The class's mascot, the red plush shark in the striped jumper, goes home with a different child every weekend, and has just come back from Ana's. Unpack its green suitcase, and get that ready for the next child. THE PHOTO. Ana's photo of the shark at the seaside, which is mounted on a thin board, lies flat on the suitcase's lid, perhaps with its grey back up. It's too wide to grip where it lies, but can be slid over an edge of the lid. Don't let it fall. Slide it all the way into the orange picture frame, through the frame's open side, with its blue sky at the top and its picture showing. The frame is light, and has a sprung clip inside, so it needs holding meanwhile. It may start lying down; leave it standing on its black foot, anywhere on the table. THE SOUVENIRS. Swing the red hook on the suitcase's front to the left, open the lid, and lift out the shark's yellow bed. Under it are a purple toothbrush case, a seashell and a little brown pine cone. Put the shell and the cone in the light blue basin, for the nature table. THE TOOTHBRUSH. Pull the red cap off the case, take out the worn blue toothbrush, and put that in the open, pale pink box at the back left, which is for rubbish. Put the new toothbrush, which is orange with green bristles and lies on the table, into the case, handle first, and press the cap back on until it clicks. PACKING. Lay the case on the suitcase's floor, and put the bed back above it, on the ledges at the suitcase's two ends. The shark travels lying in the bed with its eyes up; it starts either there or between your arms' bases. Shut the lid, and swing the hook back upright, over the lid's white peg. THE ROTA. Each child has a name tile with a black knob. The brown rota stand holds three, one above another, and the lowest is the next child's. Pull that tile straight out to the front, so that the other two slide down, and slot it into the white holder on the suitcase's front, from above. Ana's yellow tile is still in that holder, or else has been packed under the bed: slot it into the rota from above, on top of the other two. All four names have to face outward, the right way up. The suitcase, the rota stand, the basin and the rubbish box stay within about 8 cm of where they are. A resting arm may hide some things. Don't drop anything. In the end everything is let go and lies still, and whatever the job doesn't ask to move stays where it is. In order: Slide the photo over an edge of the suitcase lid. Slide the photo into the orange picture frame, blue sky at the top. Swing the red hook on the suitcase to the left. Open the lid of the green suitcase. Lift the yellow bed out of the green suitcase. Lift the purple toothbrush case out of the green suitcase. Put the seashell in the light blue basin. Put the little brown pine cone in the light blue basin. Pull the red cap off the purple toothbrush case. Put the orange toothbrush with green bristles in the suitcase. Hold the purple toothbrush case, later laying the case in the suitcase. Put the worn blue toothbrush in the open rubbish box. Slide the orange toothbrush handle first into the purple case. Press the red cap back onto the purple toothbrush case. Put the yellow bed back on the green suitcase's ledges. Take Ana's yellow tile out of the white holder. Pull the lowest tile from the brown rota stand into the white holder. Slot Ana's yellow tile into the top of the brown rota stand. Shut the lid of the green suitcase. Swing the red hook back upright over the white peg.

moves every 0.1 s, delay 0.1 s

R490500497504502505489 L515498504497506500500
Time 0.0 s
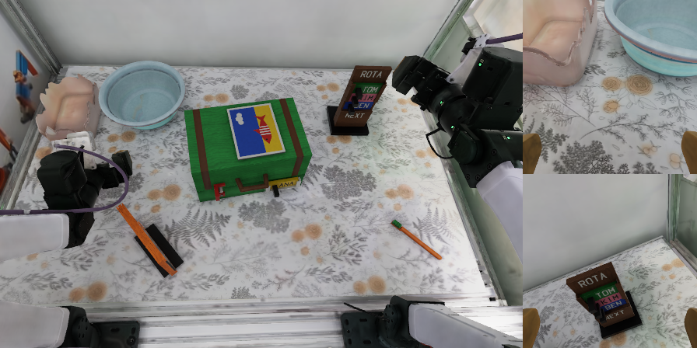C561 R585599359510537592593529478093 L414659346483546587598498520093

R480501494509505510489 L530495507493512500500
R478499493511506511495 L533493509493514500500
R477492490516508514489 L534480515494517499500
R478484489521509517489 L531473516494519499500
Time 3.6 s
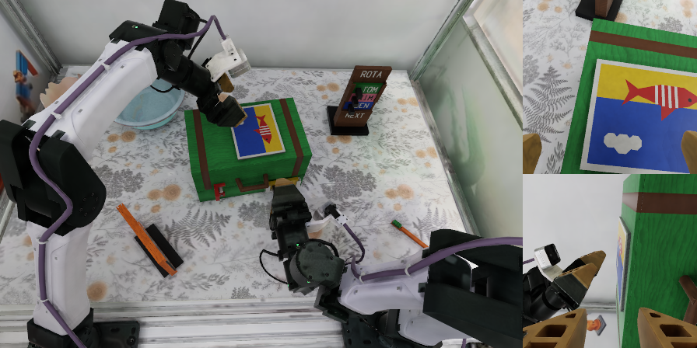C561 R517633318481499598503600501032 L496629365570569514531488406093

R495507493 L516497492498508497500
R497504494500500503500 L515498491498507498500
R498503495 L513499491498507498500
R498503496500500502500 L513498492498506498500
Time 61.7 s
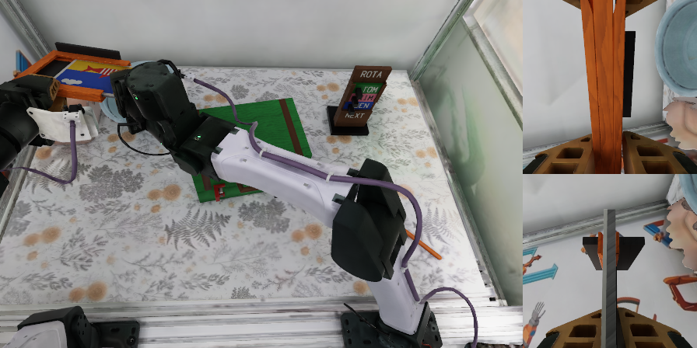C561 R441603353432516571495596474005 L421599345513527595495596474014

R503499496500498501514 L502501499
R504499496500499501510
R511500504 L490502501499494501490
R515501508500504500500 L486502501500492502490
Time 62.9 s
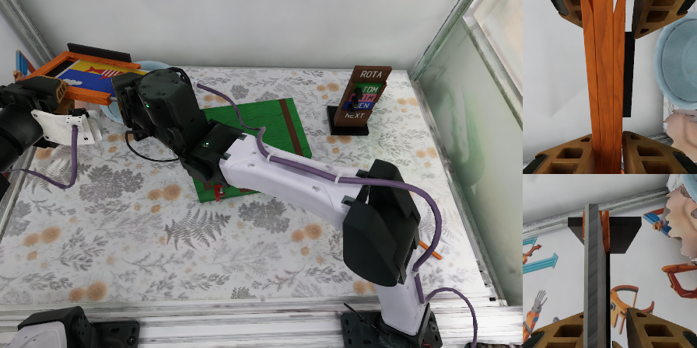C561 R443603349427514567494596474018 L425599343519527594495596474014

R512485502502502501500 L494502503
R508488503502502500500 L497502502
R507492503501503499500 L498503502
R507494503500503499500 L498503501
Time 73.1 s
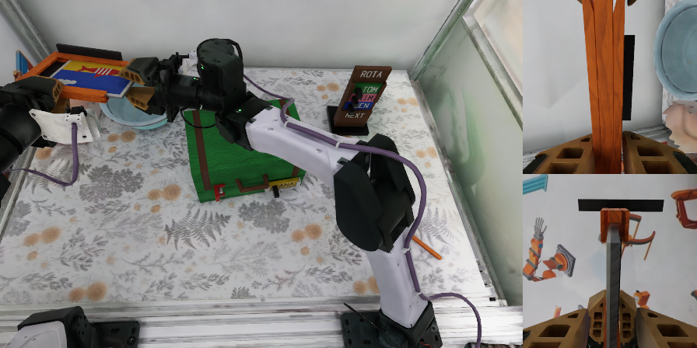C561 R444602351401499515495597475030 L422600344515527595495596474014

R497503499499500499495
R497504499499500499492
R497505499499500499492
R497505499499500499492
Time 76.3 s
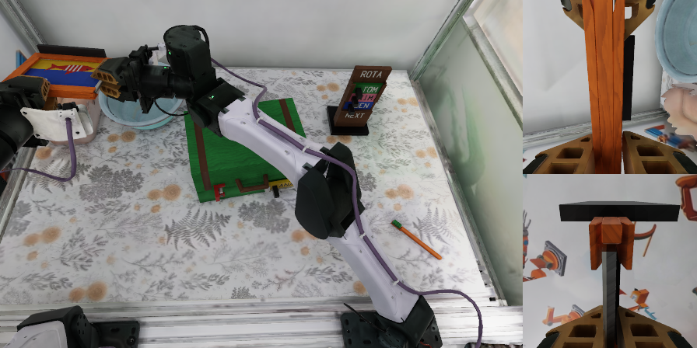C561 R430603354400500504499596473005 L416600344505527596497596473014

R479502488501494504500 L522499499500512498490
R481503488501495504500 L523500499500512498490
R484506486499496502500 L526502498499514497490
R486509485497496500500 L528505497497515496490
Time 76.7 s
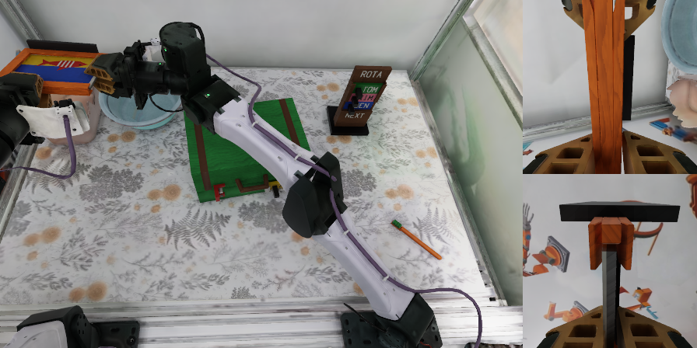C561 R428601355400496502496597476005 L415598345501525597495597475014

R486509485497496500500 L528505497497515496490
R486509485497496500500 L528505497497515496490
R487509485497497500500 L528505497497515496490
R487509485498497500500 L528505497497515496490
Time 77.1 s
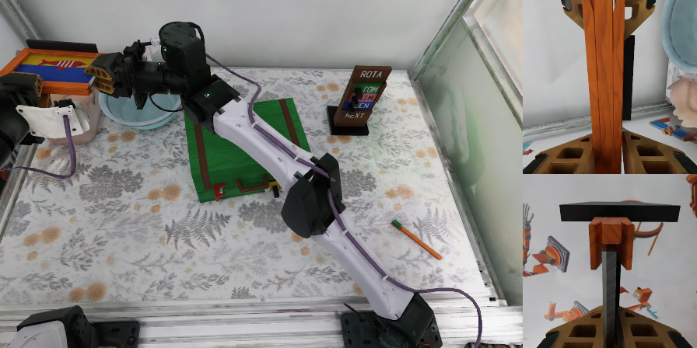C561 R428601355400497502496597476005 L414598345501525597495597475014

R487509485497497500500 L528505497497515496490
R487508486498497500500 L529504497497515496490
R487508486498497500500 L529504497498515496490
R497497490500501501490 L529504497498515496490
R507486495503506503495 L529504497498515496490
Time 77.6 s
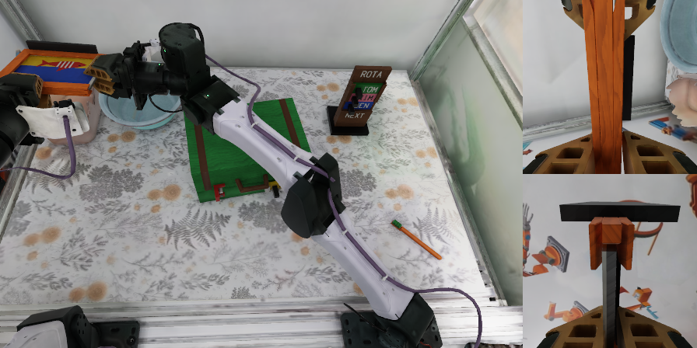C561 R428602355400496502496597475005 L414598345501525597495597475014

R517476499505511505496 L529504498498515496490
R515472500507510505496 L527500498499514496490
R515487497503510502496 L524500499499512497490
R517501495499510499496 L520501499499510497490
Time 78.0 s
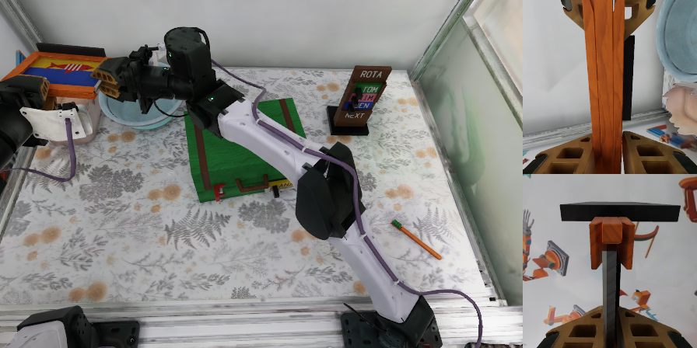C561 R431602354400498507497597475005 L417599344506527596496596474014

R515502495498509499496 L519501499499509498490
R508499497499507500520 L513499499500507498490
R502498499500504501520 L508497500501504499490
R501498499500503501514 L505498500
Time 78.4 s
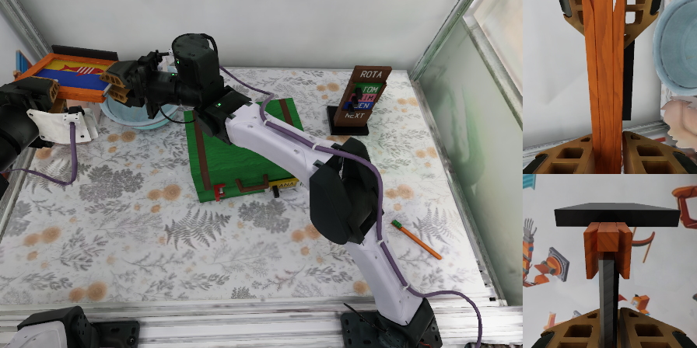C561 R434604353401501513497596473016 L423600344516527595495596473014

R504493499 L490499502500496501490
R506493502 L484499502500493501490
R506492502 L485499502500493501490
R506491502 L486498503501493501490
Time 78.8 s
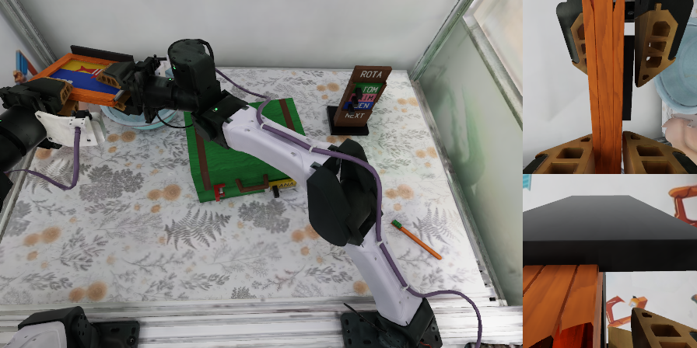C561 R433605352401501514497596473024 L426600344522527594495596473014

R505490501 L488497503501493501490
R508478499505501504500 L491497502501495501490
R511467498508501506500 L494497502501496501490
R524468495510500506500 L497497501
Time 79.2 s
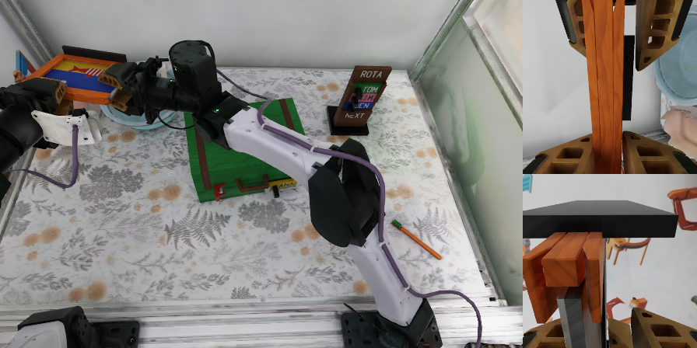C561 R434605352401501515497596473024 L423600344517528595495596473014

R536471492511499506500 L500498501
R542488494509499500500 L499497499500499499490
R541500497508499496500 L497496497499498498490
R531507496507498494500 L496495496498497498490
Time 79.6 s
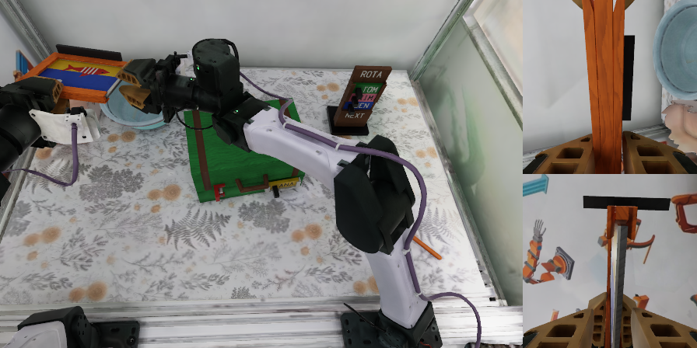C561 R445602351402500519496597476024 L422600344514527595495596473014

R528514494507498491500 L491509487493495496490
R529518494507499487500 L488525479486494495490
R531521494506500484500 L486539472481494495490
R536521496507501482500 L487543470477494494490
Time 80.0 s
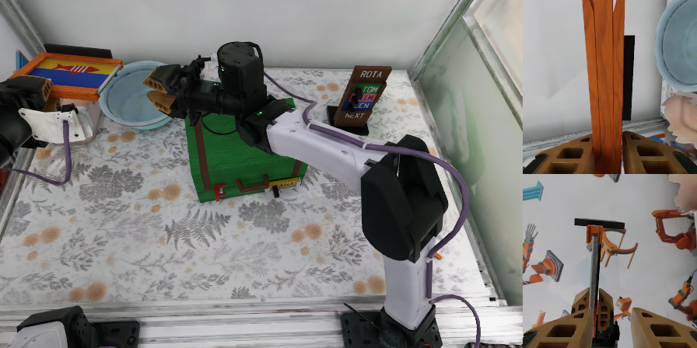C561 R455606351403508522504598482024 L418599342510528595498596472014

R539523496508502481500 L489546469474494493490
R537525497507502481500 L491543471475494493490
R538527496507501480500 L492538470475494493490
R540528495507501479500 L492532469476493493490
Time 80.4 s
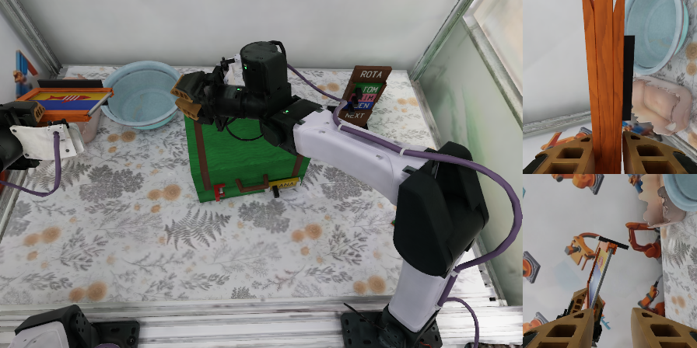C561 R467610350406521526519598490024 L413608335504545589504589455014

R539527494506501480500 L492530470477494494490
R540526493506501479500 L492532468476493494490
R541526492506501478500 L492535466474493494490
R539526491505501479500 L494535467474494494490
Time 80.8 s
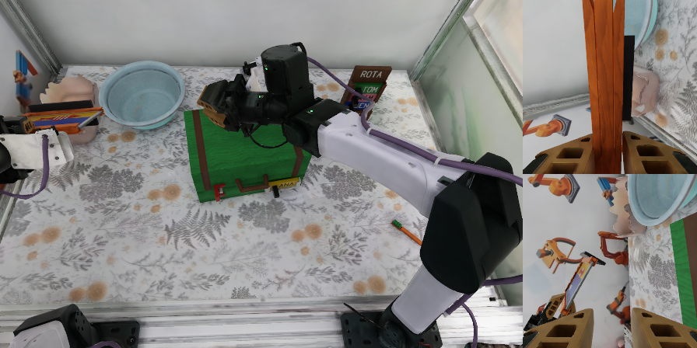C561 R480615349411535531536593497024 L409611329498558582511581443014

R542526491505501478500 L494536467473494493490
R544526491505500478500 L494536465472494493490
R541525492505500479500 L495534465474494493490
R542524492505499478500 L496532463474494493490
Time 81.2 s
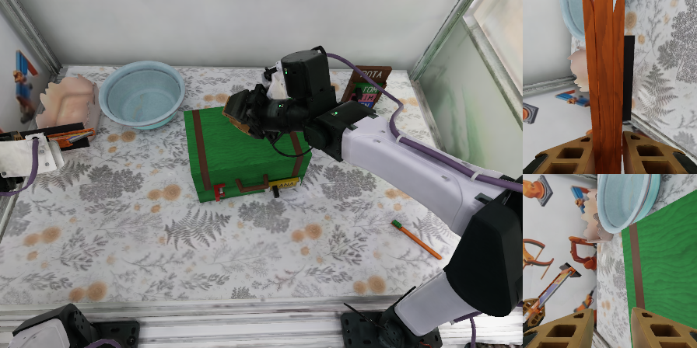C561 R492619348420547537552585503024 L404616323494571570519570431014

R543524491505499477500 L496532461473494492490
R539522491503499479500 L498530463475495492490
R542522490503499478500 L498531461474495492490
R544522490503499477500 L499531459473496492490
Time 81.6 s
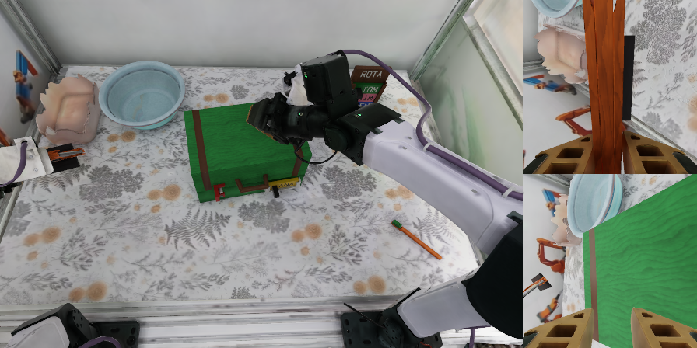C561 R505622347430558542567574509024 L399621316490581557528558423014

R540521490502498479500 L500528461475496492490
R542520491502498478500 L500527460474496491490
R544520491503498477500 L501526457473496490490
R540519491502498479500 L502524459475497490490
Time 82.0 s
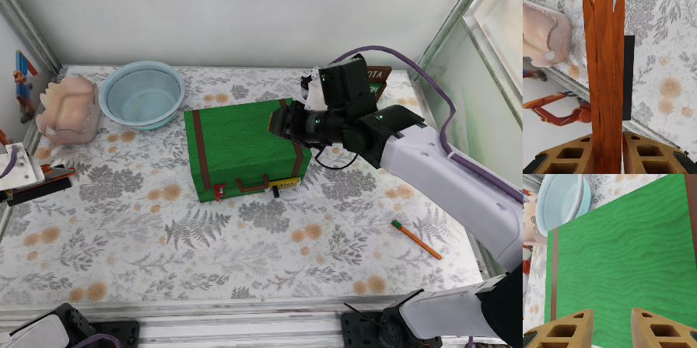C561 R517625346442566547579560514024 L395625310489589544536545418014

R543518490502498478500 L503525456474496490490
R545517492502497477500 L504525454472496489490
R540517492501497479500 L506522457474497489490
R542518492501497478500 L505523459474497488490
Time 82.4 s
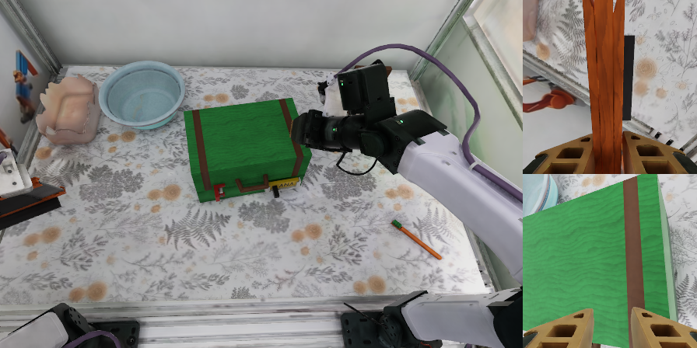C561 R529627345455572552589543517024 L390629303489595529544531416014

R543519491500497477500 L504523460475496488490
R540518492500497479500 L504521463477497488490
R542516495501497479500 L506525465479498489490
R542515496502497479500 L509527469482499489490
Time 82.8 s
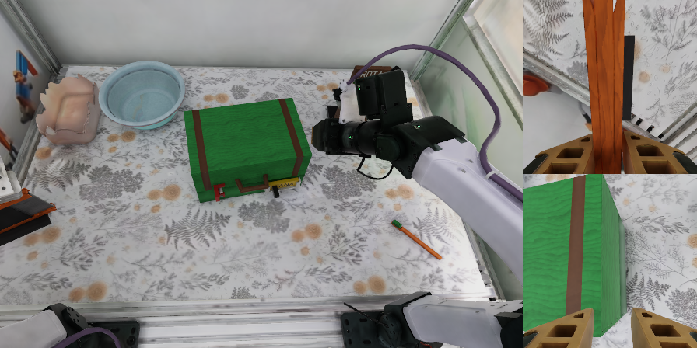C561 R542630345469576557595524520024 L385633298490598517551520416014

R538514497501497480500 L512528471484499489490
R533513497500498483500 L517532472484500488490
R527511497499499487500 L521534473485502487490
R524511496499500490500 L522532474486502488490
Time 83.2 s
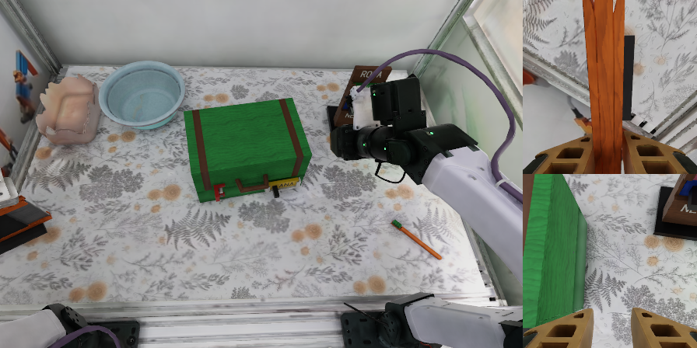C561 R553633345481578560597507521024 L383636296490599512554516417014

R520510497499500492500 L522529475487502488490
R516508499499500494500 L522526476487502488490
R513506501499500495500 L522524476487502489490
R509504501500500496500 L522522476487502489490
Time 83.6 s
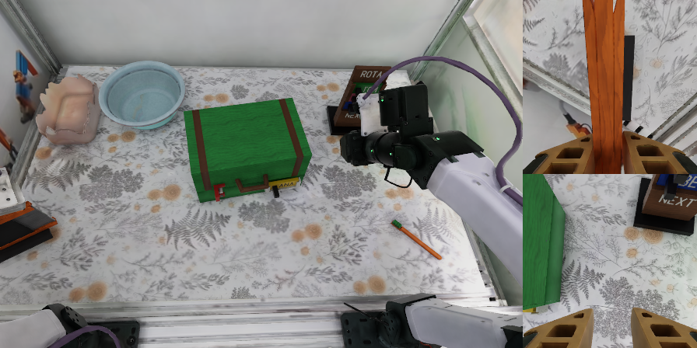C561 R559635343488579560598500521024 L383641295491599511554514417014

R503504500498499498500 L524522477488503488490
R498504500497499500500 L526522478488503487490
R495505500496498502500 L528523479489503486490
R495505499495498502500 L529522479489503485490
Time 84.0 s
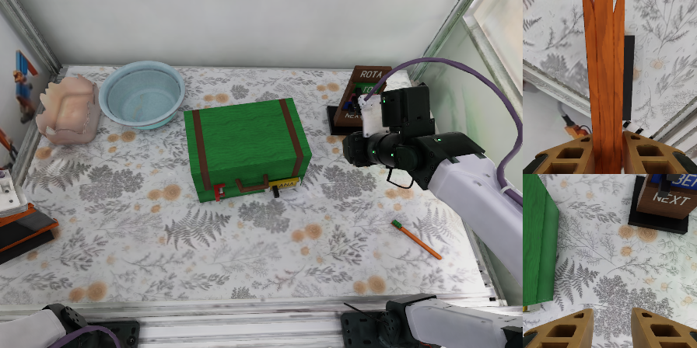C561 R560635343489579560598498520024 L383642295491599510554514417014

R495504499495499502500 L528520479489503486490
R496504500496499501500 L528518480489503486490
R496505500496499501500 L528517480489503486490
R496504499496499501500 L528517479489503486490
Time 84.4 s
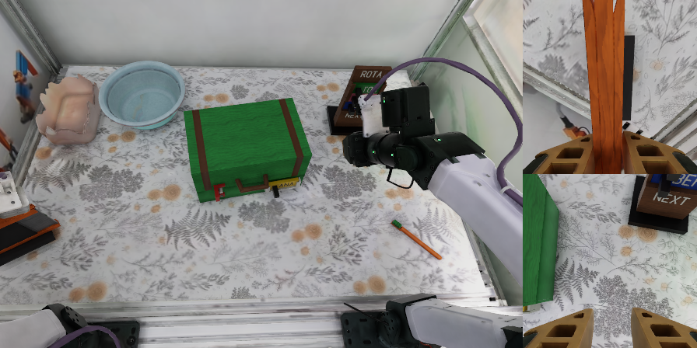C561 R560635343489579560598498520024 L383643295491599510554513417014

R496505500495499502500 L527517478489503486490
R497504500496499501500 L525514480490502487490
R497503500496499501500 L521508483491502489490
R496502500498499501500 L518504485493501491490
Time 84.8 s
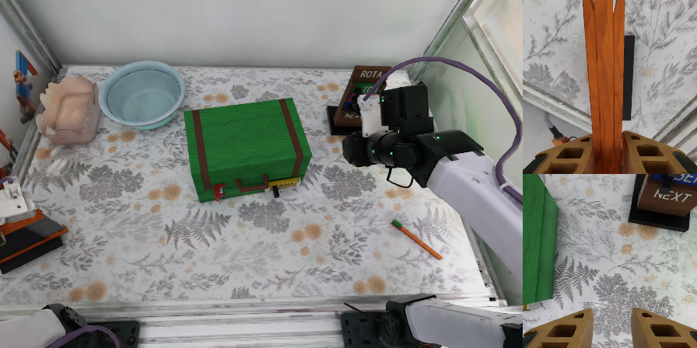C561 R560636343490581558598498521024 L386647293497600507554508416014

R497501500 L514502487494501493490
L511501489495501495490
L507500492496500497490
L504500495
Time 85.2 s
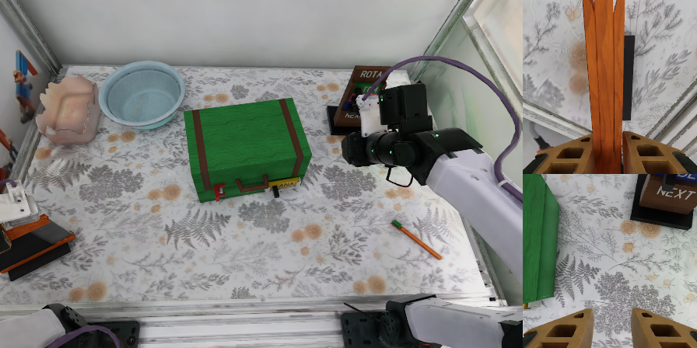C561 R560637343489582557598499521024 L389647291503600503554501416014

L502500497
hold
hold
hold
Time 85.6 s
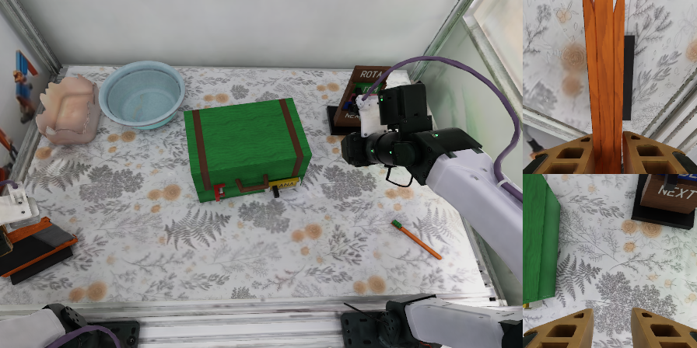C561 R560637343489582557598499521024 L390647290504600501553499415014

hold
L499500500500500501530
L499500500500500501530
L499500500500500501523
hold
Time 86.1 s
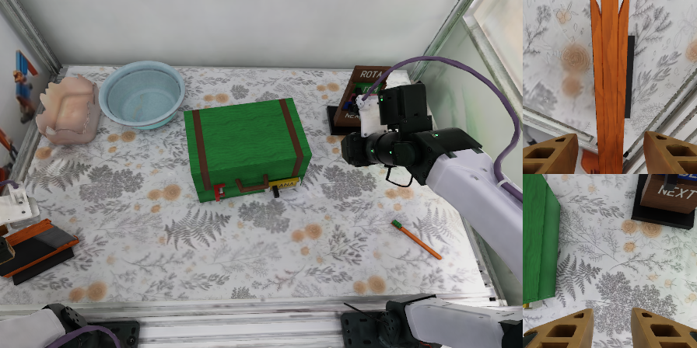C561 R560637343489582557598499521024 L390647290504600501553499415043

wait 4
L498497500
L497495500
L499480500501495500500
L502465501501490499500
L511462512506484500496
L523468521510480500500
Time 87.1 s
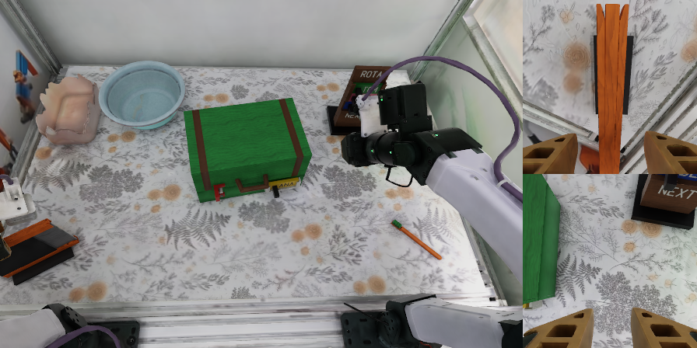C561 R560637343489582557598499521024 L390643291504600502557499418043

L525480518509483499500
L528486519511483499491
L531492522512482499491
L536496525513482499495
